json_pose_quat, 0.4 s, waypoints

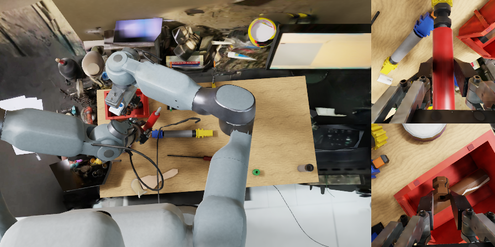R 413 30 218, -19 10 -98, 48 88 0, 22. L 331 -43 282, 26 -29 -92, 77 64 1, 26. Camera 145 -157 1460, 16 -1 -99, -7 -100 0
{"right": {"position": [0.413, 0.030, 0.218], "rotation": [0.105, -0.248, -0.963, -0.027], "gripper": 0.022}, "left": {"position": [0.331, -0.043, 0.282], "rotation": [0.184, 0.416, 0.887, -0.078], "gripper": 0.026}}

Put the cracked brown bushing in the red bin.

{"right": {"position": [0.415, 0.027, 0.205], "rotation": [0.104, -0.248, -0.963, -0.026], "gripper": 0.033}, "left": {"rotation": [0.185, 0.416, 0.887, -0.079], "gripper": 0.000}}
